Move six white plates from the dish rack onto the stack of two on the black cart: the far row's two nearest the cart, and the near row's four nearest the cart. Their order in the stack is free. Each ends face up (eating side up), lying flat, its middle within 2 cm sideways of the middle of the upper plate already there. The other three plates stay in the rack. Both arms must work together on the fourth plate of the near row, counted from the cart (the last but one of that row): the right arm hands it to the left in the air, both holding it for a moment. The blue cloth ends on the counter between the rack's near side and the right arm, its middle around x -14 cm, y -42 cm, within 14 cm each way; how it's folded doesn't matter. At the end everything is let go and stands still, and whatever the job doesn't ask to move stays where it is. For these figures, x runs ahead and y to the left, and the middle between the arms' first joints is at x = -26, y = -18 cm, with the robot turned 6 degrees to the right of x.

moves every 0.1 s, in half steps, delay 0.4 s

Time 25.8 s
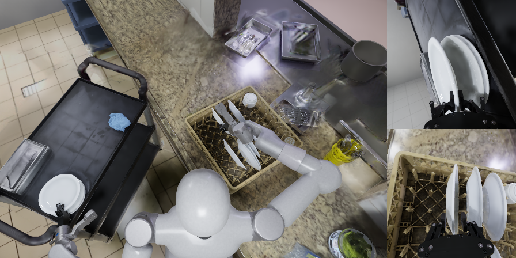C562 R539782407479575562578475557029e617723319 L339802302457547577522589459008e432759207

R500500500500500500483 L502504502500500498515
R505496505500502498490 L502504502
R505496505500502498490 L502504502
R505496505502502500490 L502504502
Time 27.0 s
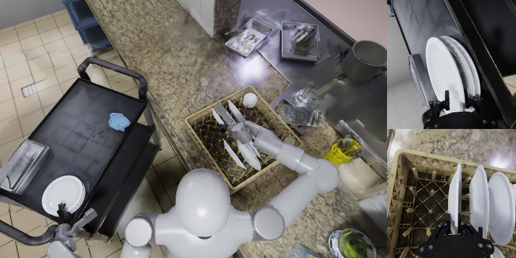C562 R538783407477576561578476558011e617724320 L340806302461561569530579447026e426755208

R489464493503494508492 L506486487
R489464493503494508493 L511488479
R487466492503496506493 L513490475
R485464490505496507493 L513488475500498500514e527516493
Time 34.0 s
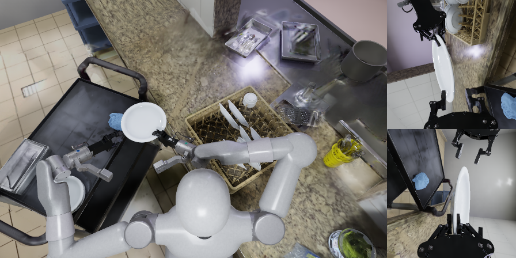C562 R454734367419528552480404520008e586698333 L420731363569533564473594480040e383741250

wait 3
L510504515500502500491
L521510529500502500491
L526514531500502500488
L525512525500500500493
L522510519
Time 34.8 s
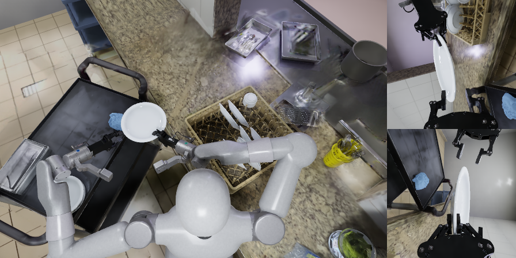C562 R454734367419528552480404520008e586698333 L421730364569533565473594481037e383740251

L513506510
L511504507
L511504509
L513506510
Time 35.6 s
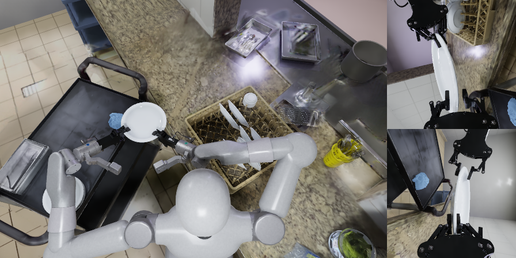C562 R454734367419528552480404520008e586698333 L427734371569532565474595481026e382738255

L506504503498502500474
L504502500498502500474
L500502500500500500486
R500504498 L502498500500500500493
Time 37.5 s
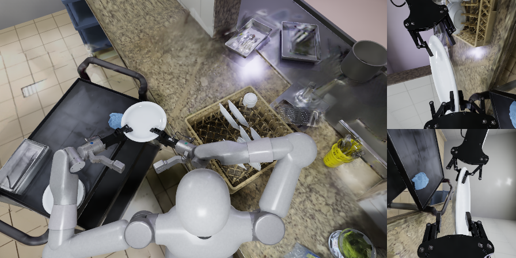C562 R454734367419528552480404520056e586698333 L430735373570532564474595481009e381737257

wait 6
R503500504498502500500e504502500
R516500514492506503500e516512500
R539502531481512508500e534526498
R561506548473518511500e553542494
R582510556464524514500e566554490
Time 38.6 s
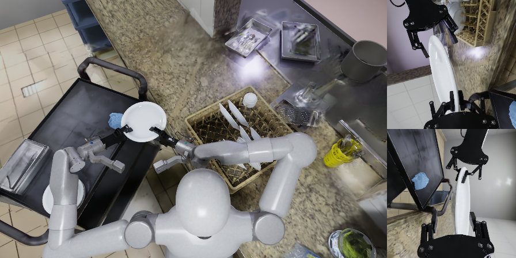C562 R454734367419528552480404520063e588699333 L430735373569533564474594481009e381737257

R603520563458528517500e579564479
R623530565451532518500e586572468
R639544563447536520500e590578452
R655554553445536522500e592578437
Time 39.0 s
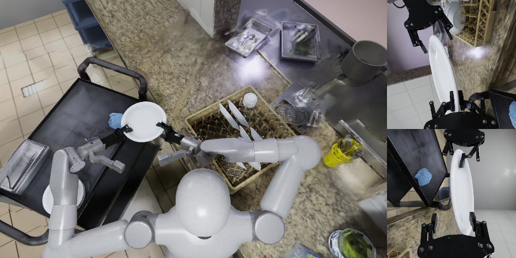C562 R465735375424533556489409539063e596706331 L430735373569533564474594481009e381737257

R667568538443538521500e592576418
R676574525441540521500e586568402
R677576505443538521500e578554389
R679574487445538520500e567538375
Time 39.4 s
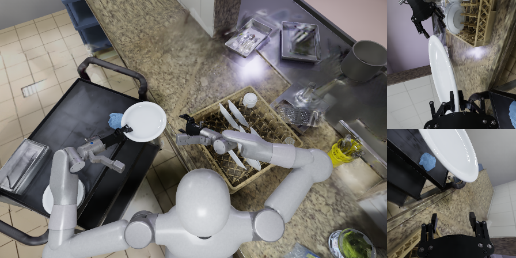C562 R491743386431544558513429569063e612719322 L430735373569533564474594481009e381737257

R673572469447538518500e556522370
R663564455452536516500e542504366
R650554444456534513500e528488370
R637540436460532511500e517474377
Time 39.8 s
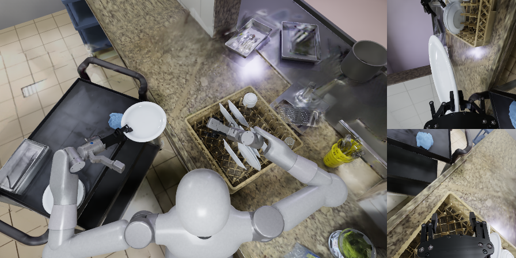C562 R525756386438557554541465584063e627729302 L430735373569533564474594481009e381737257

R619526434465530508500e505464388
R598508439473526507500e496454403
R580518435471520505500e490446418
R565516441474518501500e486450434
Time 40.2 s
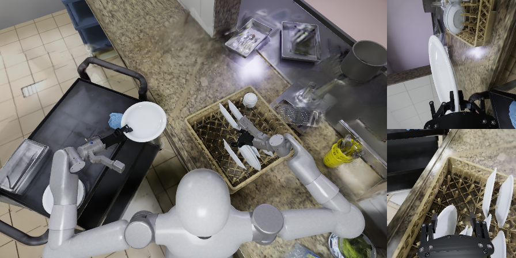C562 R554767375443568546562499579063e634728278 L430735373569533564474594481009e381737257

R552506456482516500500e486458450
R534502466488510501500e486466462
R521502480492506499500e490478479
R509502491e497490492
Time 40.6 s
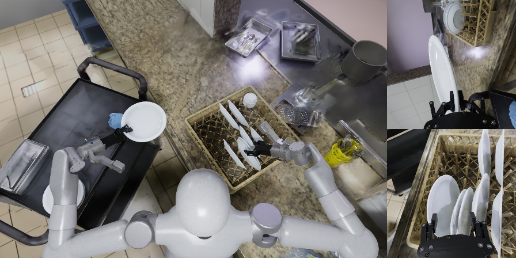C562 R570768363446573542573515567063e634721261 L430735373569533564474594481009e381737257

R502502496
hold
hold
hold
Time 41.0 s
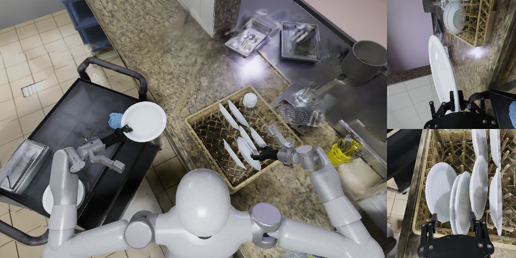C562 R574768359448576540576519562063e632716256 L429735373569533564474594481009e382737256

L488504501500496500493e501502494
L458516501498486498493e507512477
L415536500497470494493e516524454
L374558491495456489493e527534429
L344578473493444487493e539538410
L323594448491436489493e554538400
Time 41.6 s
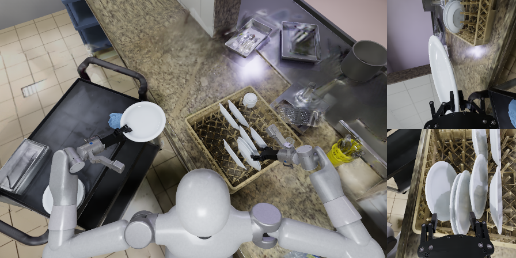C562 R574768358448576540576519562063e632716255 L426736373567533567474594480009e383739253

L310608419489432491493e569536394
L310614386489428495493e583530393
L318614357488426497493e595522397
L339608333486430498493e602514408
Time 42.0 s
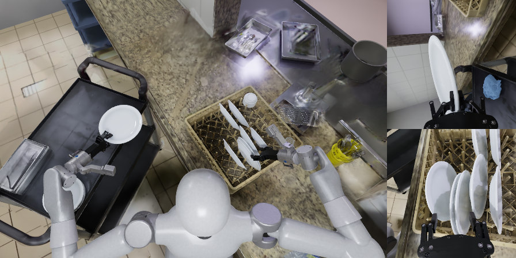C562 R574768358448576540576519562063e632716255 L394750368538532587491595469008e391745238

L366598323486436502493e602506422
L396582326487444505493e596498437
L428564346487454505493e584494452
L454546380490466503493e564494467
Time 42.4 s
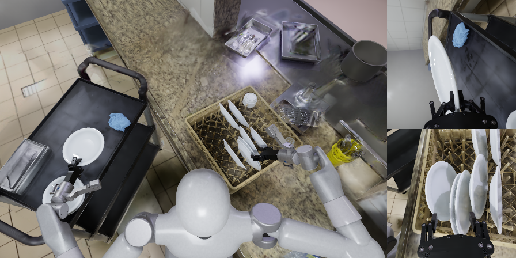C562 R574768358448576540576519562063e632716255 L356772341491539592511592462008e408750218

L478524429494482501493e538494482
L495510473498494502493e515496494
hold
L504500502
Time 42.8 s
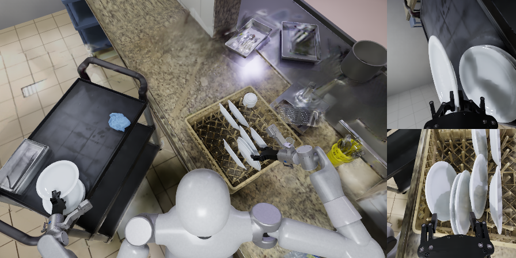C562 R574768358448576540576519562063e632716255 L338786309459545579522589460008e424751208

L503500504
L503500504
hold
hold
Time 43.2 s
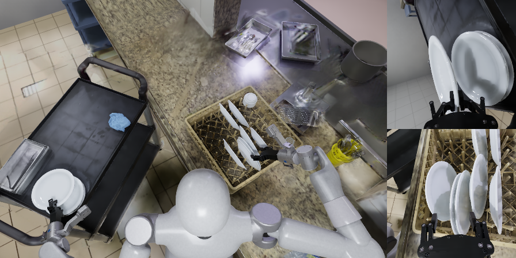C562 R574768358448576540576519562063e632716255 L337787305457546577522589460008e427750206

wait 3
R496510503500500500482 L500512496
R491522505500500502482 L503522494
R485528504500498502488 L503530490
R488526503 L503524490e515536508
R488524503 L503524490e517540508
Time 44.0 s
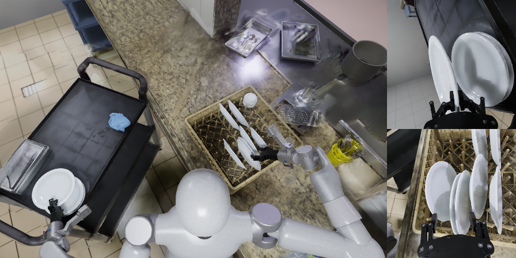C562 R574769359449576541576519562053e632716256 L337789305457546578522589459008e428751206

R487528505 L501522494
R485530504 L501528492
R488526503 L503524492
R488526503 L503526494
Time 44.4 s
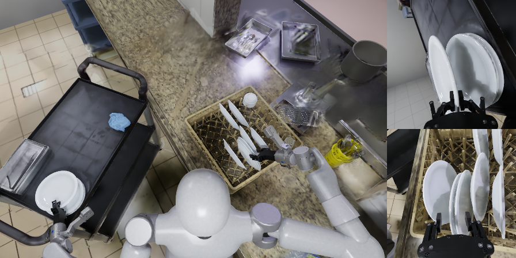C562 R572773360448575540576519562046e632717258 L338793304457546577522589459008e429754206

R488528503 L503528494
R486530502 L503530494
R490526501 L501524494
R492514499500498502460 L500512496502500498519
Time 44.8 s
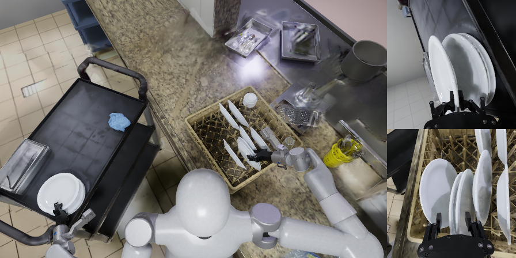C562 R570778361448575541576519562046e633718260 L338798303457546578522589459008e431758207

R496506500500498502460 L500504498500500500519
R498502500500498500468 L500504498500500500515
R494502497498498502485
R495502495498498502485 L500504498
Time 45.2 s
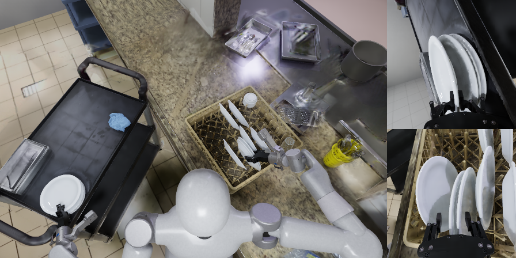C562 R568783361448575540576519563033e633719262 L339802302457546578522589460011e432759208

R495502495498498502485 L500504498
R495502495 L500504498
R490490497500498502490 L500504498495500495500
R488480497502498502490 L500504500487500492500
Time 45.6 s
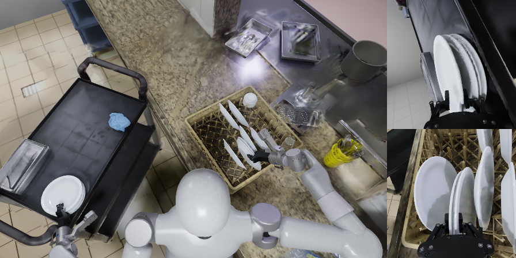C562 R569783362448575541576519563016e633719262 L339802302457545578521589460027e432759208

R484468498 L498498502485500494500
R484464502505498505490 L500496504489500495500
R485460504507498505490 L500498502489500495500
R485458504507498505490 L500500502487502494500
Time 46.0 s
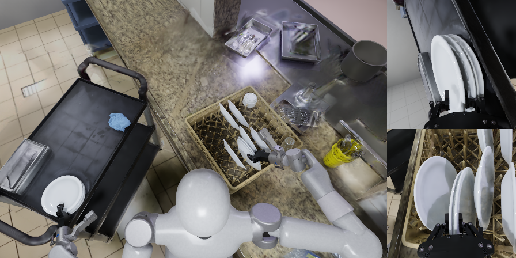C562 R569782361448576540576519563016e633719261 L339803302458551575525586455027e430758208

R485456504508498503490 L500500504485502492500
R487462505506498503490 L500500504487500494500e483502508
R487462507508498503490 L500498502489500495500e487508508
R487458507507498505490 L500496504489500493500
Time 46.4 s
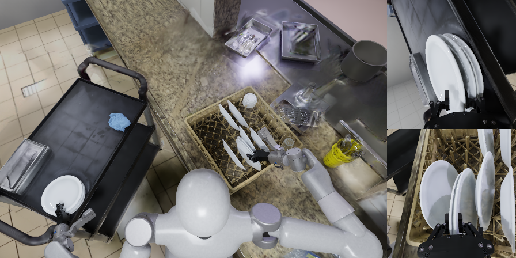C562 R567777361447574541575519563015e633718261 L339804302461559571529581449027e427755208

R487456507507498505490 L498496504487502494500
R491460507508500503490 L498498502487502494500
R495462507508500501490 L500498496491500495500e489506507
R495460509508500501490 L501496492492500497500e497512506
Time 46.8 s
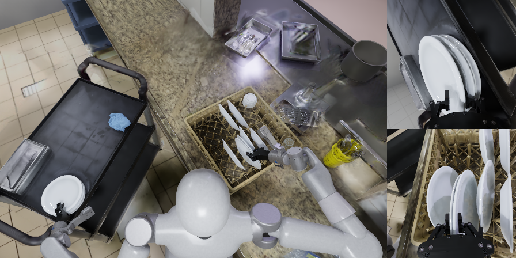C562 R565772361445572542574519564013e633719260 L339804302464567565533574442027e423754209

R497458512508500501490 L503494492492500497500
R497460512508500501490 L505494493492500497500
R497460512508500501490 L507492491
R498458514510502501490 L510492485e517514496
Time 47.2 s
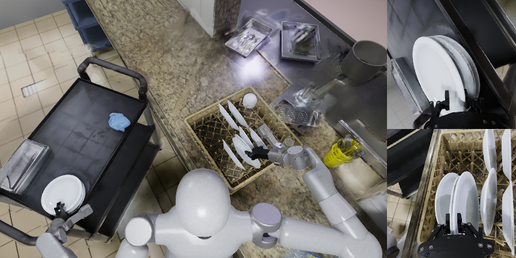C562 R562767360443571542573520566013e633719260 L339804301467573559535568436027e420752210

R498454514510502503490 L513492479e523518495
R499460512510502501490 L508490485
R499460512510502501490 L505486491500500500522
R499458512510500501490 L505484493500500500522
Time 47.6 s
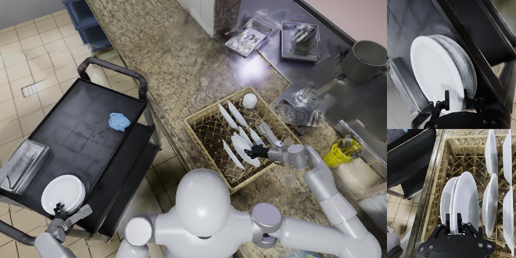C562 R561762361442569543572519567013e633719260 L341803298468576557536565433027e421752210

R499456512508500501490 L505482493500500500514
R498458514508502501490 L505486493e506510501
R498458514510502503490 L502484498e502512504
R499456512510502503490 L498478504
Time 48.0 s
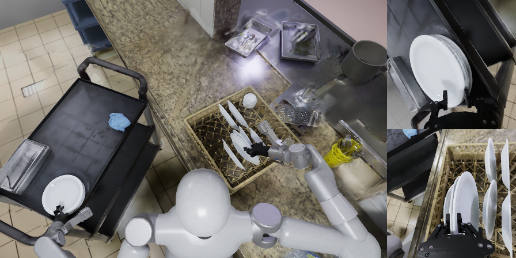C562 R559756361441567544571519568013e633720260 L342800297468575557536566434045e423754209

R499454512510502501490 L497476506
R498458514510502501490 L498480504
R499458512510500503490 L500480504
R499458512508500501490 L500480504
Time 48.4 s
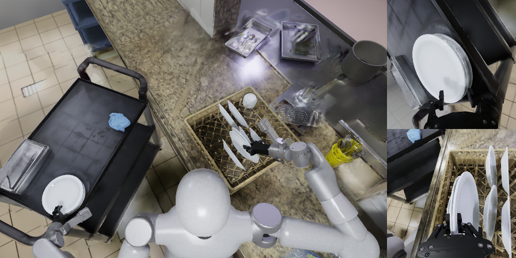C562 R557751361439565545571519568013e634721261 L342796296468575557537566434048e424755209

R499454512510502501490 L498478504
R497456512510502503490e500490500 L498482504
R503468512508502501490e498488498 L500490502
R509486511
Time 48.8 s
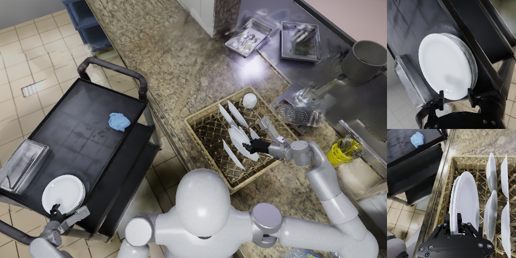C562 R556746361438564546570518569013e634721262 L342792297468575558537566434048e422753209

R509492509
R507486509
R507486511506502501490
R507486511506502501490
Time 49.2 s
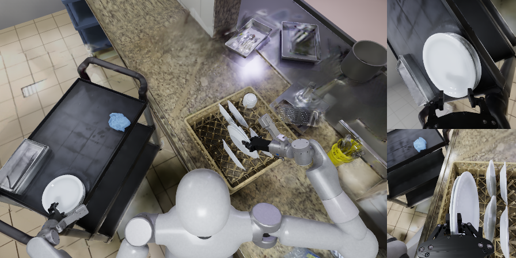C562 R555742362438563547569517570013e634721263 L341790297468575558536566434048e421753209

R505490507
R503494504
R502494502
R500496502
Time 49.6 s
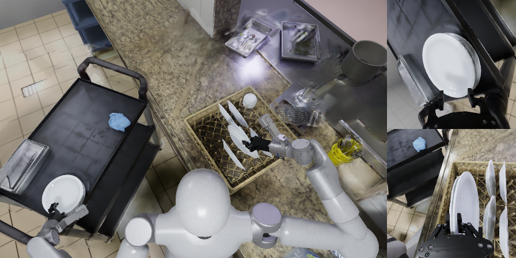C562 R555742362438562548570516570013e634721263 L341790297468575557536566434048e421752209

hold
hold
hold
hold
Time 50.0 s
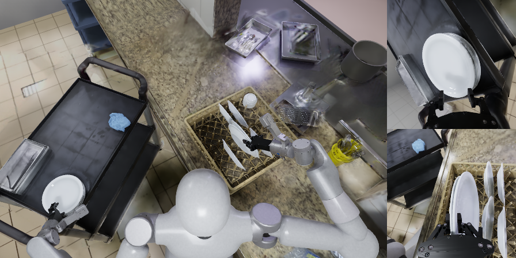C562 R556741363438561549570516570013e634721263 L341790297468576557536566434048e421752209

R498500504e502504504
R490500515506498501490e504514517
R479504528512494499490e506528535
R461502540520490498490e507538557
R438496549527486497490e503542577
R413486552533480494490e496538600
R385476551538474488490e486530617
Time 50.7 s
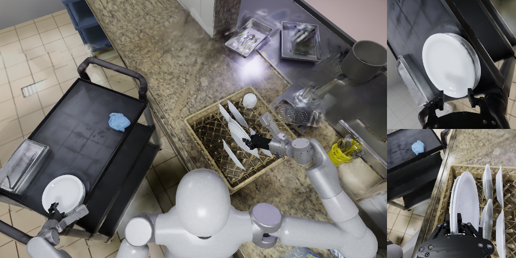C562 R554741366438560551569512571013e634723268 L341790297468576557536566434048e421752209

R362478544540470485490e474516630
R343470529547466479490e460492634
R327458515555464476490e446470630
R323462495558462473490e435450623
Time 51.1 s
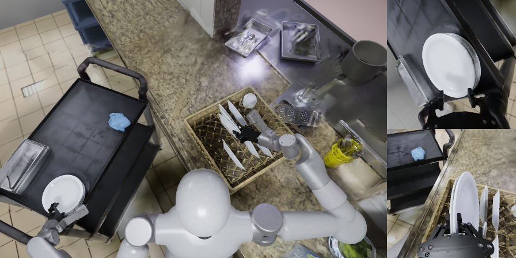C562 R540740378435551556561492579013e633729285 L341790297468576557536566434048e421752209

R322466474562460469490e424430610
R333472462562462467490e417416591
R351484452560464467490e413410570
R371494448558466469490e415410550
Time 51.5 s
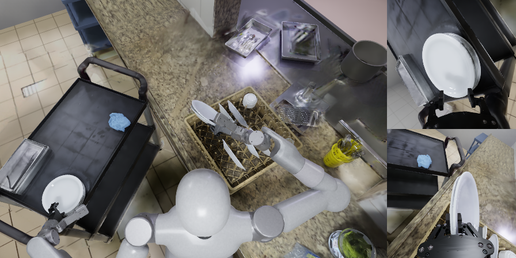C562 R507735382429543556536454581013e623725309 L341790297468576557536566434048e421752209

R397504451552470472490e422418531
R422508460545476475490e433430518
R447508471534482482490e449446508
R472502484521490490490e469468502
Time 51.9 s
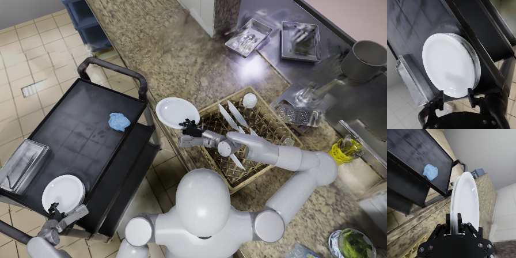C562 R477733374423537553503420560013e608711324 L341790297468576557536566434048e421752209

R490494499510498497490e488486501
R499492506506502501490
R501492508
R501492508
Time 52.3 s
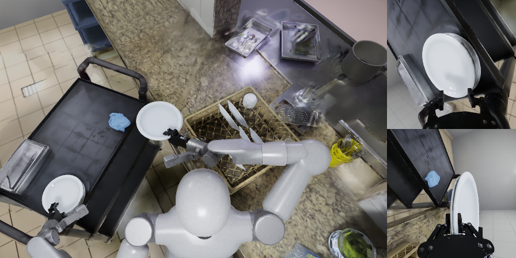C562 R465737366421536549484410540013e598700328 L341790297468576557536566434048e421752209

R501492508
R503492508
R503494506
R502496504
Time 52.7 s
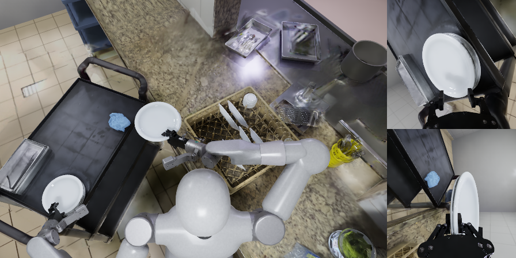C562 R465736366421536550483409539013e596699328 L341790297468576557536566434048e421752209

hold
hold
hold
hold
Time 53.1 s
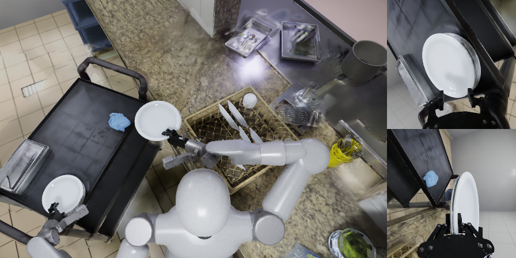C562 R465736367421535551484409538013e596699328 L341790297468576557536566434048e421752209

hold
L506500517502506498500e491502505
L528498568511518493500e474512519
L561490630520536488500e449524538
L595470681528552485500e428532562
L628444709534566486500e414530582
L658416710538574486500e407522602
L680388693539580491500e405506615
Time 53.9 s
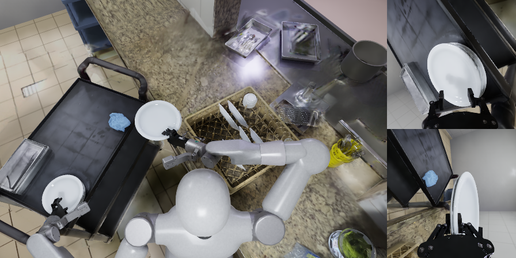C562 R465735367421535551484409538013e596698328 L348789311480572566531569434048e415754214

L690366660537582494500e410486624
L691356620534580500500e420466627
L678360580530574506500e433450619
L659370547525566507500e449436605
